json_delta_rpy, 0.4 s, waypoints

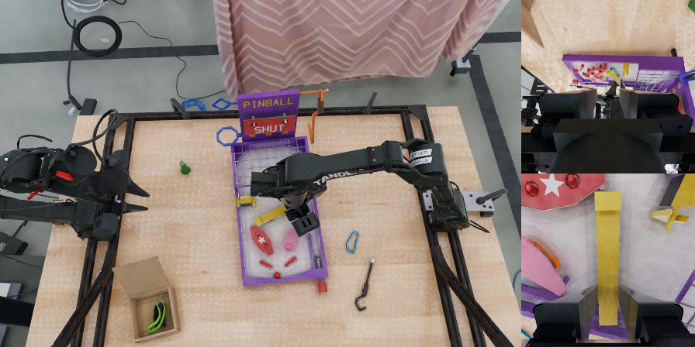R 38 -46 54, 9 2 -100, 91 41 9, 22. L -1 291 218, -1 -72 -69, 100 -2 -1, 28. Camera -312 22 997, 43 1 -90, -2 -100 -2

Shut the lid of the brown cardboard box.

{"right": {"position": {"x": -0.7, "y": 0.0, "z": 7.2}, "rotation": {"roll": 0.1, "pitch": -0.2, "yaw": -0.1}, "grip": 0.42}, "left": {"position": {"x": -16.0, "y": 7.1, "z": -11.8}, "rotation": {"roll": 7.6, "pitch": -4.4, "yaw": -12.5}, "grip": 0.16}}
